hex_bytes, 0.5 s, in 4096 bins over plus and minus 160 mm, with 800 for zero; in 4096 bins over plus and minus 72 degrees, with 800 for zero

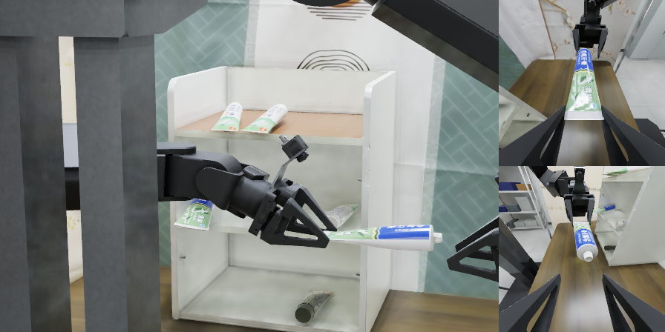R 275 334 1068, -88 31 36, 38 0 92, 63. L 103 326 1137, 87 42 -26, -29 -1 -96, 50. Camera 532, 0 20 98, 100 0 0

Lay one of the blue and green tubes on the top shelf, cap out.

8AE8497A48757DD7CD5D58047FD7FE800800800E63
